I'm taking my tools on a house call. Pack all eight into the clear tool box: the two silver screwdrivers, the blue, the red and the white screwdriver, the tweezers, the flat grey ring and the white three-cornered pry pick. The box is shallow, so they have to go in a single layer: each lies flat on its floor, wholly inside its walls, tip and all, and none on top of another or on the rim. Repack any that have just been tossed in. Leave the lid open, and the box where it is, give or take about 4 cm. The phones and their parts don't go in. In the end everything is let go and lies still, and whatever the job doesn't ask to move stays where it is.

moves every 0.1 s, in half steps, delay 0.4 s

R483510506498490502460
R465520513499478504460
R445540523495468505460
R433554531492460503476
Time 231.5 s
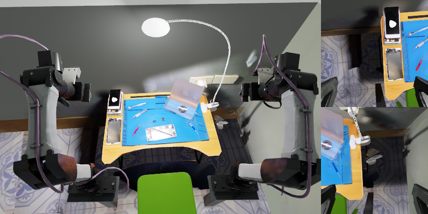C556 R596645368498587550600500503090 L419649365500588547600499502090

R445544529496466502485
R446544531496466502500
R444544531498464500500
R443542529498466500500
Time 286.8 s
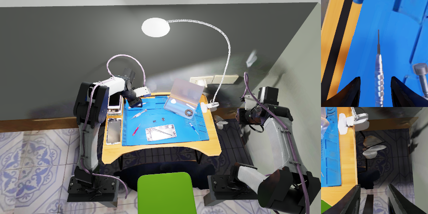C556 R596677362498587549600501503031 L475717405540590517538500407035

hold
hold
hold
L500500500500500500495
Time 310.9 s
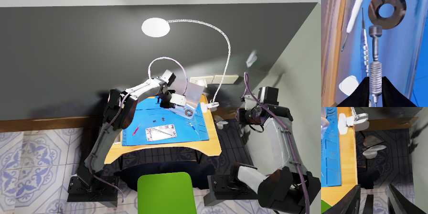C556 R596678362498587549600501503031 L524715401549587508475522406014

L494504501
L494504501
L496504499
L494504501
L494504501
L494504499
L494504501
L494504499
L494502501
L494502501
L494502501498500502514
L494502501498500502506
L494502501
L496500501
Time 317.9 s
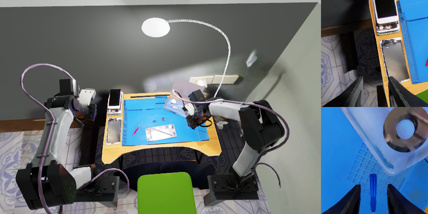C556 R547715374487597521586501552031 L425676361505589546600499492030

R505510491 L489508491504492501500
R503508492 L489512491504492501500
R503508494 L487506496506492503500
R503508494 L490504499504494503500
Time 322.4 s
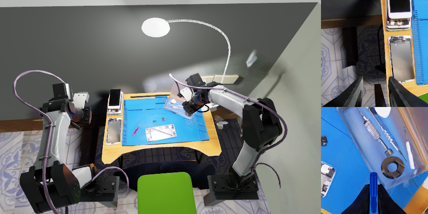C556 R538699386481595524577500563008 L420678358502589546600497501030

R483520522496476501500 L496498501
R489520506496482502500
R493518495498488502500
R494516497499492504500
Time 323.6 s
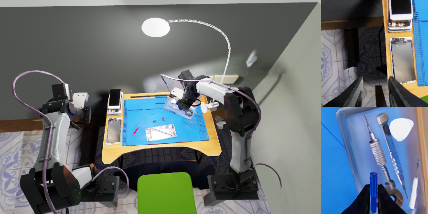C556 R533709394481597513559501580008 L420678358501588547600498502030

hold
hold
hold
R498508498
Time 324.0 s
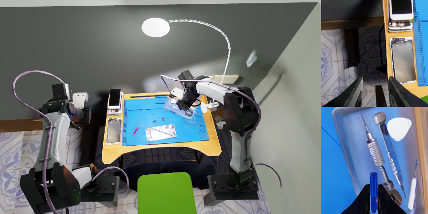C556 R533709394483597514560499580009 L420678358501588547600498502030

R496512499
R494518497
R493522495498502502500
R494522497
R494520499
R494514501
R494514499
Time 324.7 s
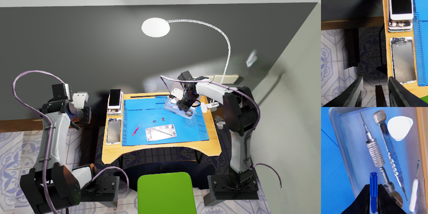C556 R533711394483598514560499580009 L420678358501588547600498502030

R494514499
R494514497
R494514499
R494508499502500500500
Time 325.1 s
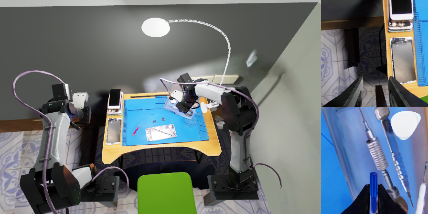C556 R533714394483598514561500579009 L420678358501588547600498502030

R494502499
R496500499
hold
hold
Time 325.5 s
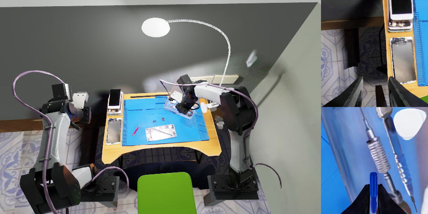C556 R533716394483598514561499579009 L420678358501588547600498502030

hold
R500498500500500500514
R500498500500500500507
hold
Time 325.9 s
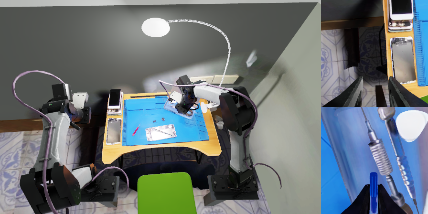C556 R532716394483597514561499579009 L420678358501588547600498502030

hold
hold
hold
hold
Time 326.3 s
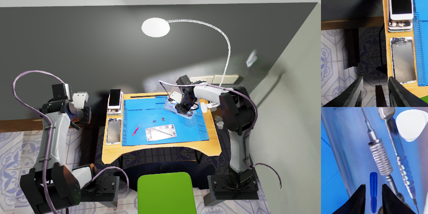C556 R532716394483597514561499579019 L420678358501588547600498502030

R497476504506500503500
R493454511511500507500
R492438513515500508500
R490422515517500510500
R487400512517498510500
R486388504513498506500
R467398480507492505500
R450414460504486503500
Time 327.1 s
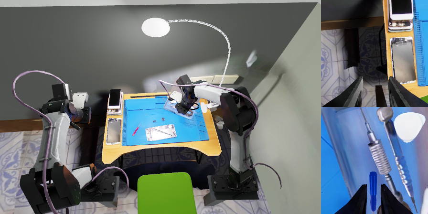C556 R532714394482597516561498579016 L420678358501588547600498502030

R453438450500486502500
R456464437496484499515
R460476437496486499515
R460478439498486500509
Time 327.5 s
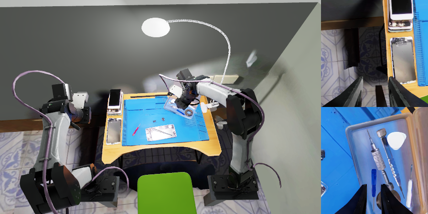C556 R529702394479596520559496580016 L420678358501588547600498502030

R450470440500484502500
R444464445502484504500
R446460455505486505500
R444474459505486505500
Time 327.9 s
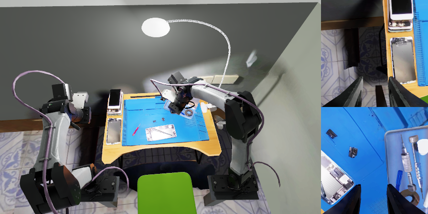C556 R520701384479597515551498586030 L420678358501588547600498502030

R443488461503488506500
R439500464502488504500
R449522466500490502500
R464540474500492500500
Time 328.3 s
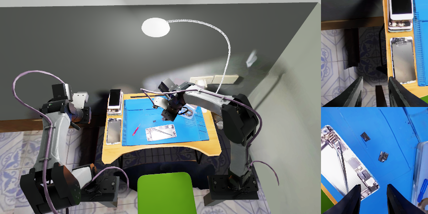C556 R512701374479597511542499591030 L420678358501588547600498502030

R480548482498494498500
R490548485
R491542493
R492534497
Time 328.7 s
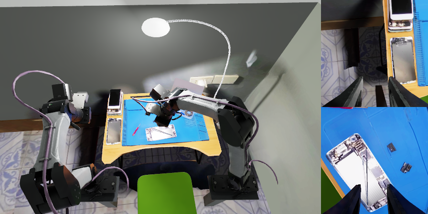C556 R503702367478597509535499594030 L420678358501588547600498502030

R492528503
R495524505
R494518503
R496518502
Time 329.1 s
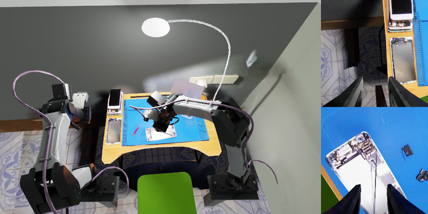C556 R502710364480598507533500594030 L420678358501588547600498502030

R496520502
R498520502
R498520500
R498518500
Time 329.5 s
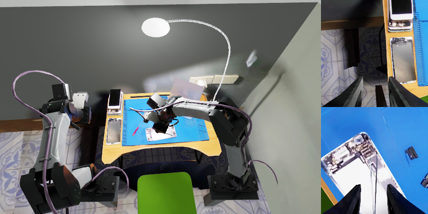C556 R502713364479597507533500594030 L420678358501588547600498502030

R498512500
R498510500
R498508500
R500506500
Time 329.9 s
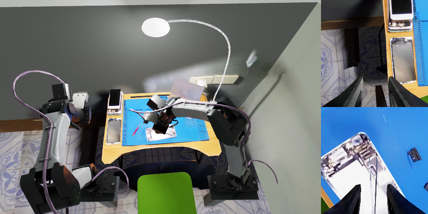C556 R502715364479597507533500594030 L420678358501588547600498502030

R500506500
R500506500
R500506500
R500506500
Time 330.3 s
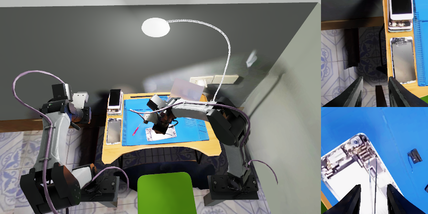C556 R501715364478597508533500594030 L420678358501588547600498502030

R500506500
R500506500
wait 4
R502504498
R502508498498500498500
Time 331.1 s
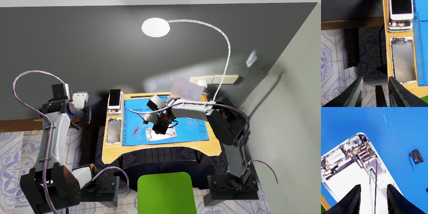C556 R501716364479597508533500594030 L420678358501588547600498502030

R502506498
R502504498
R500502500500500498495
R500500500500500500495
R498500500500500500493
R500500500500500500493
R500500500500500500493
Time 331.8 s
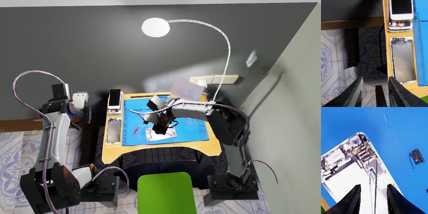C556 R502716364479597508533500594029 L420678358501588547600498502030

R500500500500500500493
R500500500500500500493
R500500500500500500493
R500500500500500500495
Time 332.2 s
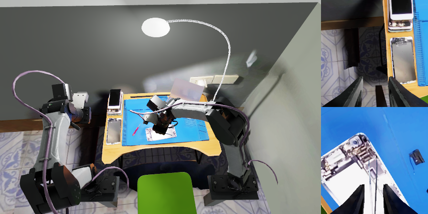C556 R501716364478597508533500594020 L420678358501588547600498502030

R500500500500500500495
R500500500500500500495
R500500500500500498495
R500500500500500498495
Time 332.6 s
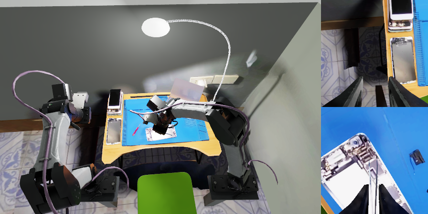C556 R501716364478597508533500594010 L420678358501588547600498502030

R500500500500500500495
R500500500500500500506
R497478504502500504500
R493456507507500509500
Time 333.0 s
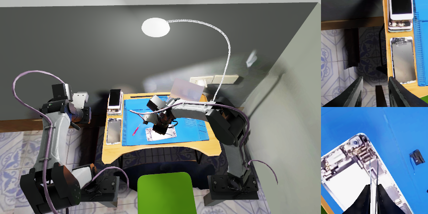C556 R501716364478597508533500594007 L420678358501588547600498502030

R489440509510500513500
R487424512512500515500
R490396517508500517500
R497376521504500516500
R516396542497504510500
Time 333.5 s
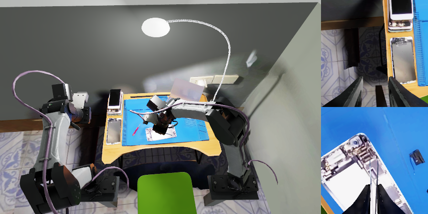C556 R501716364478597508533500594007 L420678358501588547600498502030

R534424560493508507500
R548456558490508501500
R554476556490508499500
R547488554488506500500
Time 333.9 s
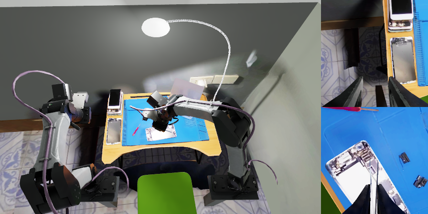C556 R500707366474596510533499594007 L420678358501588547600498502030

R543492555488504500500
R542490559490504501500
R549488564490506503500
R546488561492506503500
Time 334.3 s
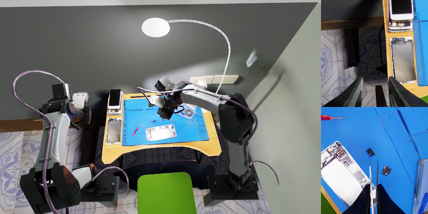C556 R507700377474596511541501591007 L420678358501588547600498502030

R541498555492506503500
R534506546492504503500
R527512537492502503500
R520508530493500505500
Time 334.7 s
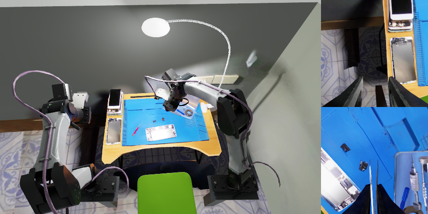C556 R514701388476597508546504589007 L420678358501588547600498502030

R512508519495500505500
R503508510497498506500
R498508502499498506500
R498510502499496506500
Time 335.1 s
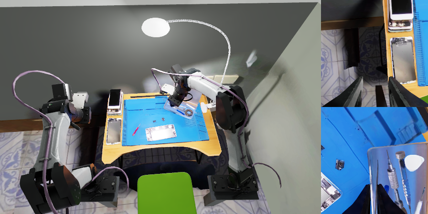C556 R520704396477597506550506586007 L420678358501588547600498502030

R500516500499498504500
R498516500
R500516502
R498512500498498502500
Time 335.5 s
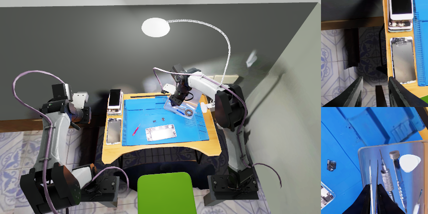C556 R522706398477597505551507586007 L420678358501588547600498502030

R498508500500500498500
hold
hold
hold
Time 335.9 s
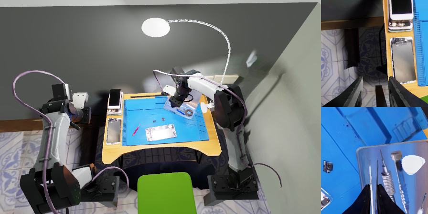C556 R522709398476597505551508586007 L420678358501588547600498502030

hold
hold
R498504502500504502500
R496510502500508502500
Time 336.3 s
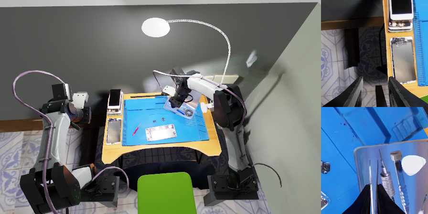C556 R522710398477597505551507586007 L420678358501588547600498502030

R494516501500508502500
R496522497
R496520497
R494518497
R492518497
R494516497
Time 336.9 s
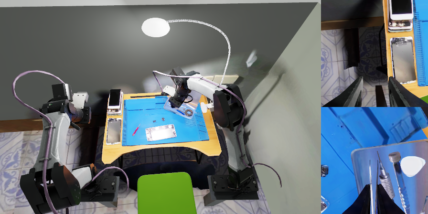C556 R522711398477597506553507584007 L420678358501588547600498502030

R495516495
R496514497
R495512495
R493510495
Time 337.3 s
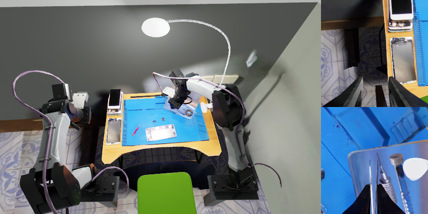C556 R522713398477597507554507584007 L420678358501588547600498502030

R495506495
R495504495
R498504496
R498504496
